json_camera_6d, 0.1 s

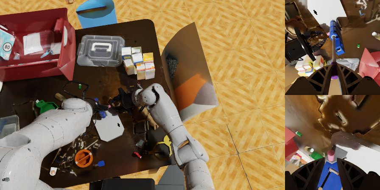R -152 55 1181, -77 22 60, 39 91 16, 24. L -205 32 977, 4 -14 99, -100 -7 4, 15. Camera 1194, -1 -38 -92
{"right": {"position": [-0.152, 0.055, 1.181], "rotation": [0.510, -0.356, 0.783, 0.389, 0.908, 0.159], "gripper": 0.024}, "left": {"position": [-0.205, 0.032, 0.977], "rotation": [-0.064, 0.988, 0.138, -0.997, -0.070, 0.035], "gripper": 0.015}}

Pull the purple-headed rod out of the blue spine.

{"right": {"position": [-0.152, 0.055, 1.180], "rotation": [0.510, -0.357, 0.782, 0.390, 0.907, 0.160], "gripper": 0.023}, "left": {"position": [-0.204, 0.025, 0.963], "rotation": [-0.061, 0.988, 0.144, -0.997, -0.067, 0.037], "gripper": 0.000}}
